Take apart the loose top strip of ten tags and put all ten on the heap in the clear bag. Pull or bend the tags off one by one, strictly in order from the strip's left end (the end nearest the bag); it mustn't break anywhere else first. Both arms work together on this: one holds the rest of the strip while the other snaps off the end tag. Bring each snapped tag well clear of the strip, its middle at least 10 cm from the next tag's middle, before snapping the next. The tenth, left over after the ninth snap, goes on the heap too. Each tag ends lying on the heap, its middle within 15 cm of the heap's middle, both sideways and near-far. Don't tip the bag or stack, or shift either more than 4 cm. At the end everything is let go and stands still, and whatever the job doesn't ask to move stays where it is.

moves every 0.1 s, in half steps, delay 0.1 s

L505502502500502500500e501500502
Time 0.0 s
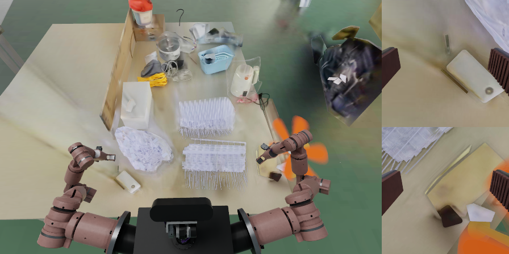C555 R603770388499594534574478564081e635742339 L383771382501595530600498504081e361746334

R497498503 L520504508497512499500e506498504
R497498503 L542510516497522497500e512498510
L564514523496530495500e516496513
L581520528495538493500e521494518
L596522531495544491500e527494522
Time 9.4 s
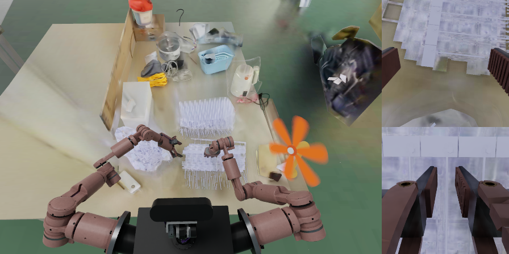C555 R533813408500595531600500498019e563749328 L488797410561579505508500400081e396730356

hold
R502498499
R501496497
hold
R500500500500500500481
R501500502500500500481
R500500500500500500491
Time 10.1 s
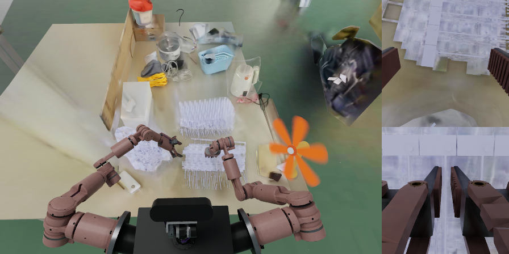C555 R533812408500595530600500498001e563749328 L488797410561579505508500400081e396730356

hold
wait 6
R500496500
R500492500
R500486500
R501480502
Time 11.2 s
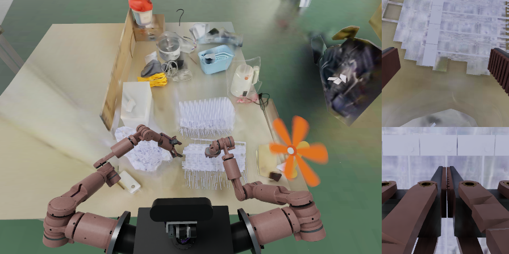C555 R533811407500595530600500498001e563749328 L488797410561579505508500400081e396730356

R505482496500496500500
R511486490500494500500
R516478486500492500500
R516470486500490500500
R510472492500492500500
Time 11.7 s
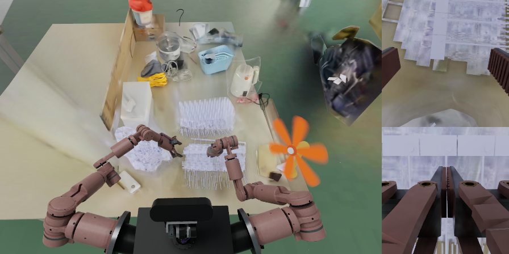C555 R536805405498595530600501504001e564750328 L488797410561579505508500400081e396730356

R507476495502494499500
R504486499
hold
hold
hold
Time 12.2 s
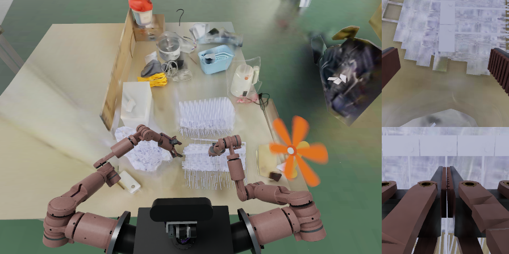C555 R537802405498595531600500507001e565750328 L488797410561579505508500400081e397729356

L508506499500502500460
L519510499500502500460
L525512497500502500461
L525516497500504500480
L518516498500502500494
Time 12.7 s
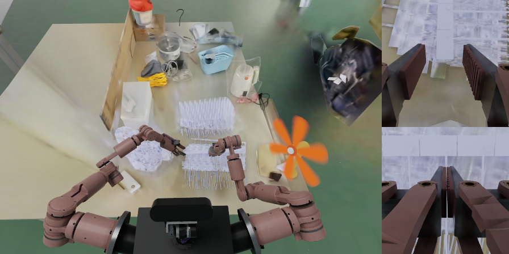C555 R537802405498595531600500507001e565750328 L492800410561579503505500400032e401728356

L514512497
L506510498
L502508499
L500504500500502500477
L500502500500502500477
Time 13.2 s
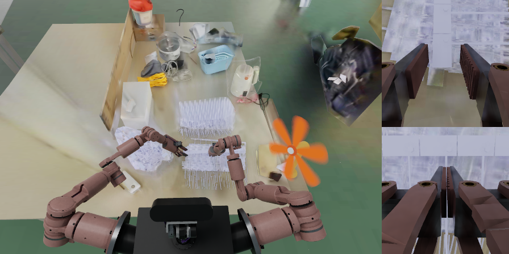C555 R537802405498595531600500507001e565750328 L494802409561579503505500400024e404728355

L500500500500500500486
L500500500500500500491
L500500500500500500491
L500500500500500500491
R500500500500500500518
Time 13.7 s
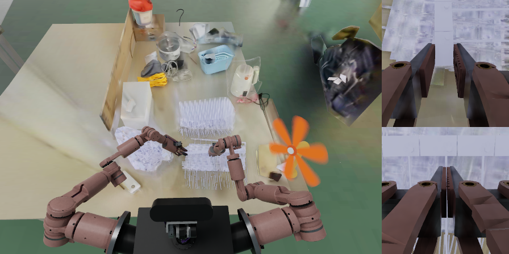C555 R537802405498595531600500507001e565750328 L494802409561579503505500400018e404728356

R500500500500500500518
R500500500500500500514
hold
hold
hold
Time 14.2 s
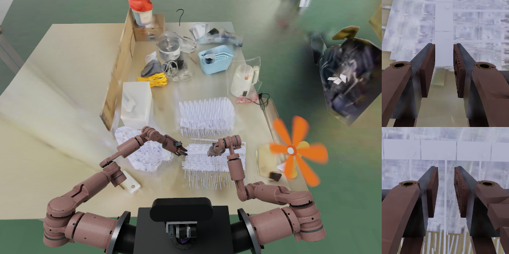C555 R537802405498595531600500507017e565750328 L494802409561579503505500400018e404728356

hold
R500488500
R500476500
R498482501
R496490501503484501540
R494490502506468500540
R492494503508464499540
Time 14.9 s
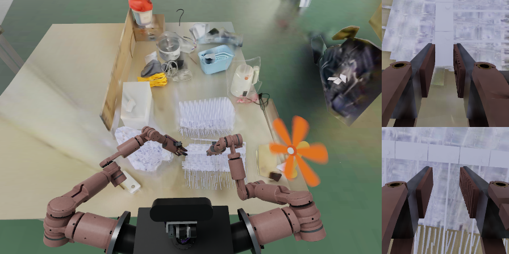C555 R536797405493594532598500519046e567751329 L494802409561579503505500400018e404728356

R489500504507464502535
R485502506508464504523
R483500506508464504512
R481500507505464502500
R480500509505464502500
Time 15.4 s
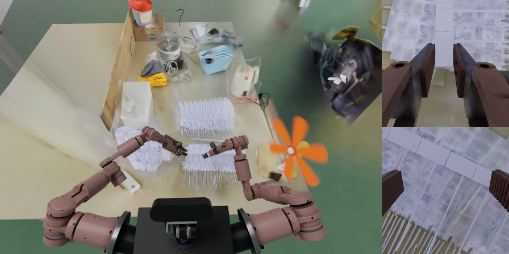C555 R531798405479592533585500553080e575754330 L494802409561579503505500400018e404728356

R478500510506464504500
R477500508506464504500
R477500508506464504500
R478500510505466507500
R488500507501480504500
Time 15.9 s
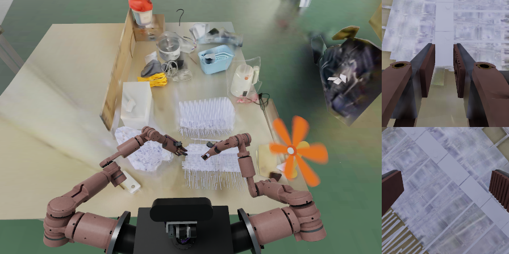C555 R524798408464589528562501579080e581753334 L494802409561579503505500400018e404728356

R489500506501482504500
R481500507504474505500
R486500507503478503500
R488496507501480504500 L500496500
R488494507501478504500 L498494501
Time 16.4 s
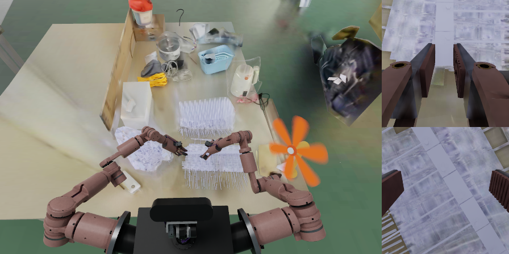C555 R520798409456587521545501589080e583751338 L494802409561579503504500400018e404728356

R489496506501480504500 L498494501499498498490
R491496503501486504500 L498496501
R489492504501478504500 L494496502
R485488506502466506500 L494490502499498498490
R486486507501464508500 L494486502
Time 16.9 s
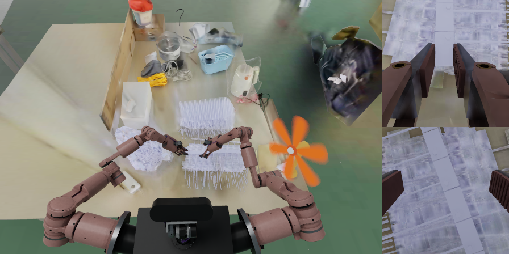C555 R517796410448585511522501597080e584745345 L495799409562578503505500400018e403728355

R488486507501464508500 L492488503501498497490
R493484505501464508500 L492488503
R497484503500464506500 L490488502499498498490
R499490503499482504500 L496492501
R499494503
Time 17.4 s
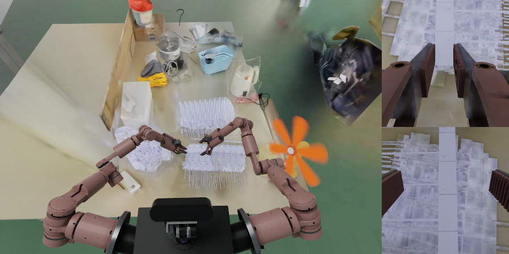C555 R514792411441581496493500600080e584735354 L493796410564577504507500400018e399729355

hold
hold
hold
R492508501500500500460
R485514499500500500460
R484516497500500500460
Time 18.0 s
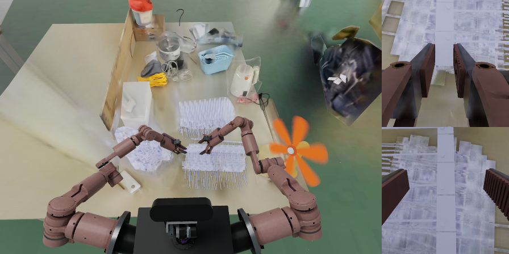C555 R514794411441581495494501600053e584734354 L493796410564577504507500400018e399729355

R487516498500500500479
R491510499500498500494
R491510499
R489512500
R491508499
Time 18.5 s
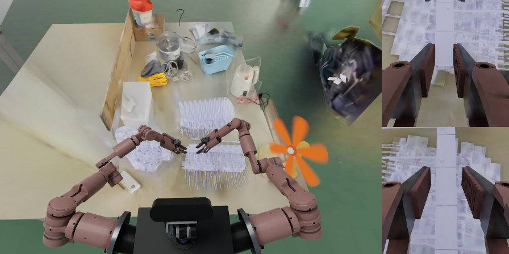C555 R511797411441581495493501600032e582733354 L493796410564577504507500400018e399729355

R493504498
R493506498
R496504499500500500477
R500500500500500500478
R500500500500500500486
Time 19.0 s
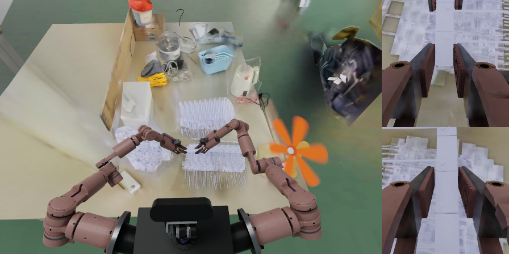C555 R510798411441581495493501600018e581733354 L493796410564577504507500400018e399729355

R500500500500500500491
R500500500500500500491
R500500500500500500492
R500490500 L491490499
R498478501 L485480499
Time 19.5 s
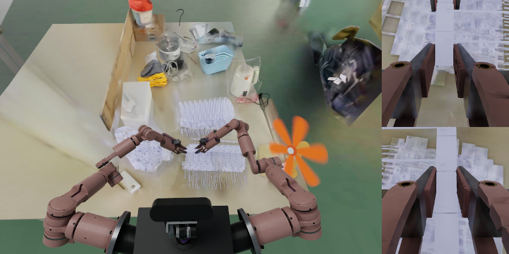C555 R509798411441581495493501600019e581733354 L493795410564577504507500400018e398729356

R500476500 L479476501
R501476502 L477476500
R501486502 L485486499
L496496499
hold
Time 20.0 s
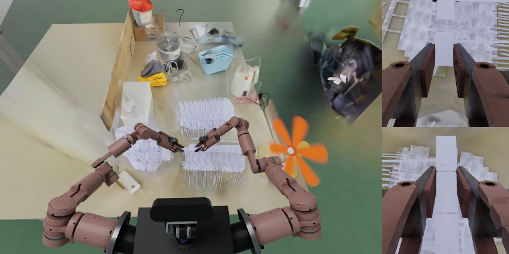C555 R509793411441580495493501600019e581732355 L489791410564577504507500400018e392729356

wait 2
L454504525499496504490e482496502
L334508582499484515490e440482509
L213494622498472524490e395464511
L307488579499480515490e429474505
L302468558500480511490e425470500
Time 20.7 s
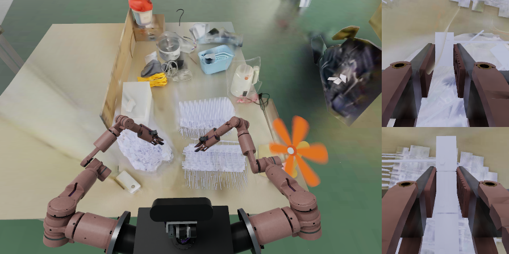C555 R509793411441580495493501600019e581732355 L447791427552585511521500402018e379724357

L247452548497478510490e406458494
L297452534498480505490e425462493
L426474512498490501490e473484497
L486494503
hold
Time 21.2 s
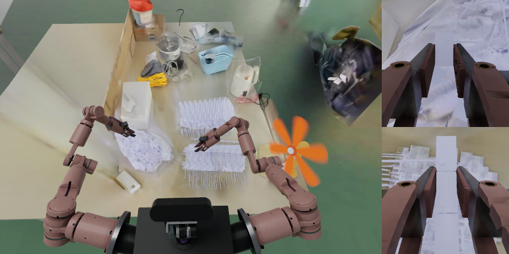C555 R509793411441580495493501600019e581732355 L410783433547587516532500405018e366718357

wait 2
L500508500
L500514500
L500514500
L500508500
L502504499500500500514
L502500499500500500514
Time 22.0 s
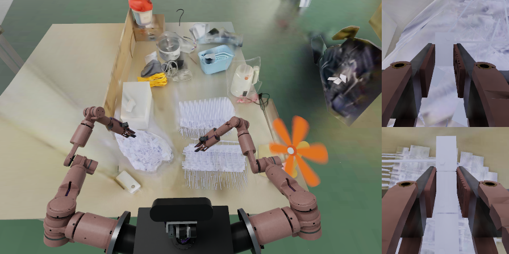C555 R509793411441580495493501600019e581732355 L411785433547587515532499405020e366718356

L500500500500502500511
hold
hold
hold
hold
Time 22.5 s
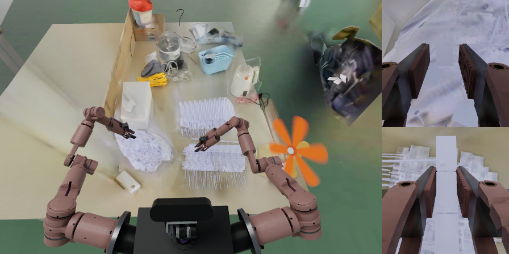C555 R509793411441580495493501600019e581732355 L410786433547587515532499405030e366718357

L506476498
L511452496
L508468499
L503492501
hold
hold
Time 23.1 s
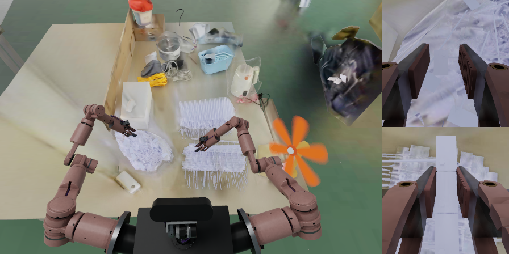C555 R509793411441580495493501600019e581732355 L413780433547587515531499405030e369718357

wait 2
L523506498e509508501
L583522495499506498500e538518505
L660538482500512494500e578526510
L723542463499516492500e607532508
L758532442500522489500e627526503
L766514424502524487500e632518494
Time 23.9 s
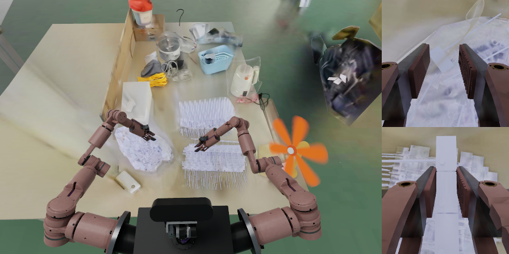C555 R509793411441580495493501600019e581732355 L457788426553584510521498402030e386723358

L747498414504522488500e622512485
L696488420505518490500e598506481
L620488443504512492500e559502487
L547494476501504496500e521500494
L507500495
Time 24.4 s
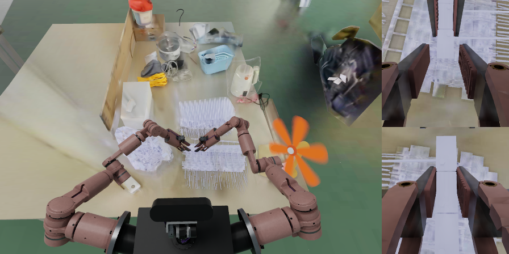C555 R509793411441580495493501600019e581732355 L500786410562579504507499400030e409725356

hold
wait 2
L506510500
L513520502
L511514500
L506508500
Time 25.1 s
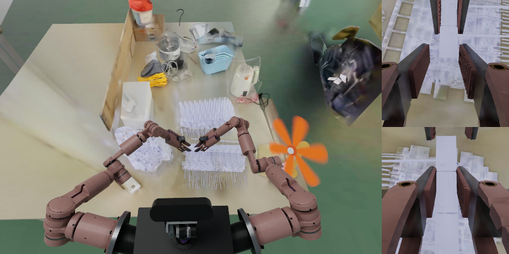C555 R509793411441580495493501600019e581732355 L500790411561579505508499400030e410725355

L504512501
L502508499500500500479
L500502500500502500479
L500500500500500500486
L500500500500500500492
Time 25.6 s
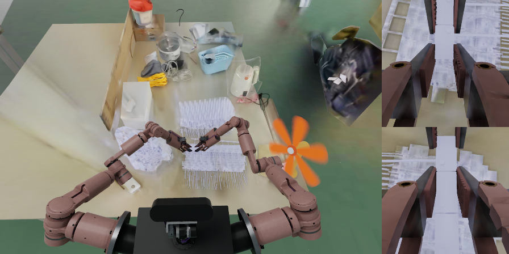C555 R509793411441581495493501600019e581732355 L501791411561579504507499400018e411724355

L500500500500500500492
L501500502500500500492
R500500500500500500514
R500500500500500500514
R502500499500500500511
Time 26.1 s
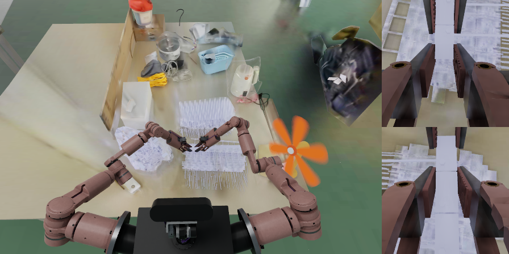C555 R509793411441581495493501600029e581732355 L501791411561579504507499400018e411724355

hold
hold
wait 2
R503500501 L496510499
R506500500 L491522499
R504500501 L493518498
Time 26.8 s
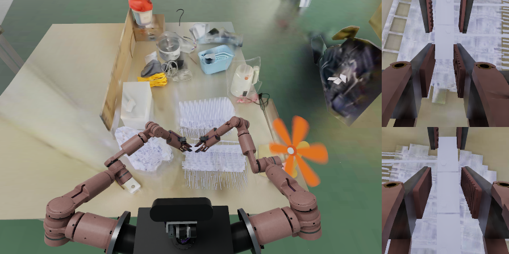C555 R510793411441581495493501600030e581732355 L501793411561579504507499400018e411725355

R504500501 L491516499
R506500500 L487520498
R504500501 L491516499
R503500501 L485506499
R504502501 L478500497
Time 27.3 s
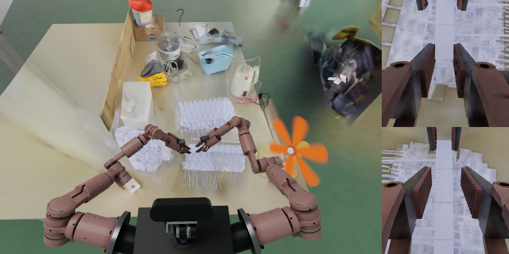C555 R511793411441581495493501600030e582733355 L499796410562579504507499400018e409728354

R504510501 L473502497
R504518501 L476502498
R504512501 L485502499
R496510499 L491502499
R491514499 L493500498
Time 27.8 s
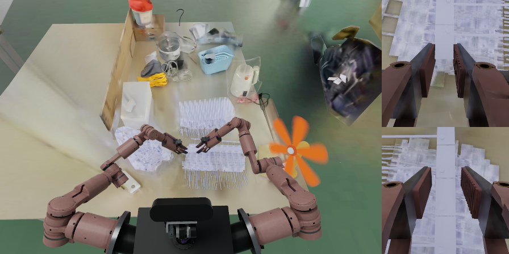C555 R511796411441581495493501600030e582733354 L494796410562579504507499400018e405730354

R493510498 L494500500
R494508500
R492510501
R494506500
R497500499500500500479
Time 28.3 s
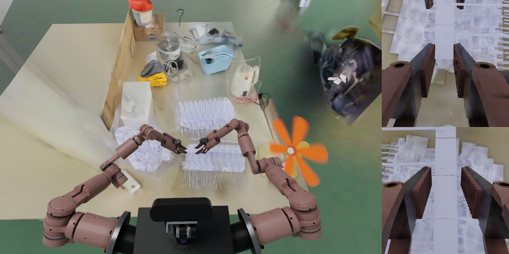C555 R510799411441581495493501600030e581733354 L493796410562579504507499400018e404731354

R500498500500500500479
R500500500500500500485
R500500500500500500492
R500500500500500500492
R500500500500500500491
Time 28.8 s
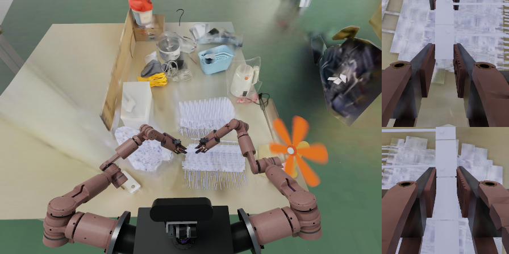C555 R509798411441581495493501600018e581733354 L493796410561579504507499400018e403731354

R500490500 L494490500
R500480500 L487480498
R501476502 L480476499
R501474502 L477476500
R503486501 L484488502
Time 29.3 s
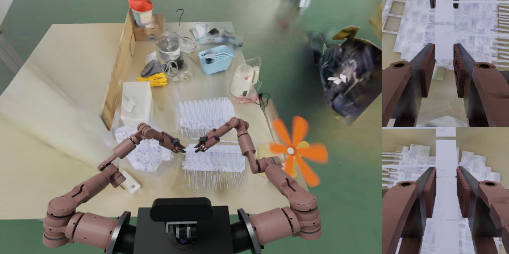C555 R509794411441580495493501600018e580732354 L489791409561579504507500400018e401731354

L496496501
hold
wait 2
L479502508501498502490e489502500
L422506531498492505490e459500504
L352504554495484508490e424492509
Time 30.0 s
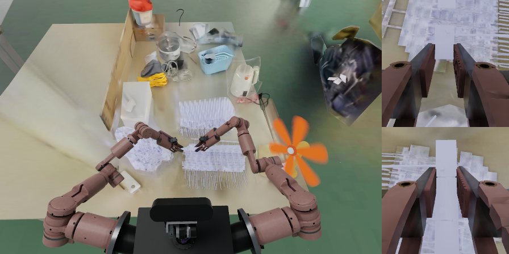C555 R509793411441581495493501600018e581732355 L482791412560580504509499400018e393731354

L298494565496480512490e398486506
L272480562498478513490e385480500
L268466553500478511490e383472494
L290458537500482511490e395468487
L333456521501486508490e419470487
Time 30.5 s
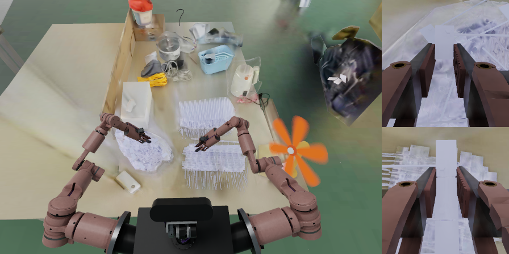C555 R509793411441581495493501600018e581732355 L424786426549586513528498404018e370726354

L399468509502490506490e448482487
L462486506e479494495
L494500500
hold
hold
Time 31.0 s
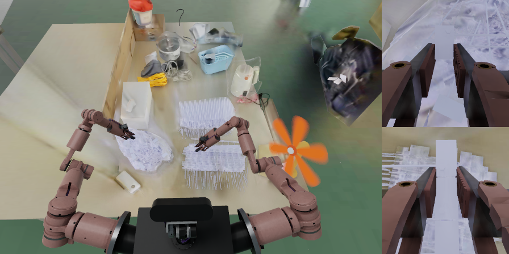C555 R509793411441581495493501600018e581732355 L411781428546587516532500405018e361723353

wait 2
L500508500
L500516500
L500510500
L500510500
L500512500
L499512498
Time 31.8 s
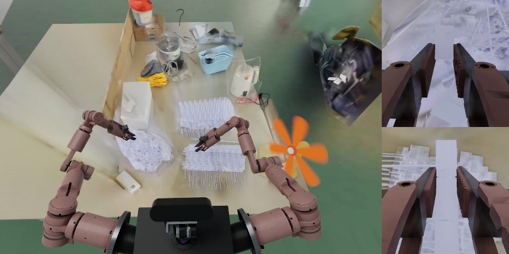C555 R509793411441581495493501600018e581732355 L412784427547587516532500405018e361724352

L500506500500500500514
L500502500500500500514
L500500500500500500511
hold
hold
